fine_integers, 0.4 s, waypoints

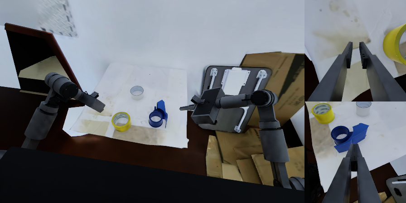R 553 -75 133, 28 66 -70, 92 -38 0, 0. L 542 343 67, 31 -13 -94, -37 -93 0, 13. Base. Head 8 52. Camera 141 10 693, 61 9 -79, 14 -99 0
55328,-7546,13340,-21238,-14167,-8972,0,54193,34340,6745,29743,-5683,5183,1272,0,0,0,1413,9060

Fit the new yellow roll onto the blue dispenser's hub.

55339,-7521,13342,-21239,-14172,-8975,0,53260,29786,8628,29431,-6723,5108,3651,0,0,1,1407,9046
